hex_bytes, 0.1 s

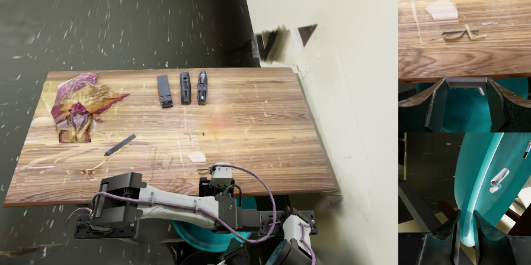R 149 982 73, -34 75 57, -33 -66 68, 16. L 64 773 222, 0 58 81, 100 2 -1, 51. Camera 876, 2 87 49, 100 -2 0

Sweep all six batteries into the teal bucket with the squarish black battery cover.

8667CB78C80C8057FFFE881973F83980B78E7EAE08
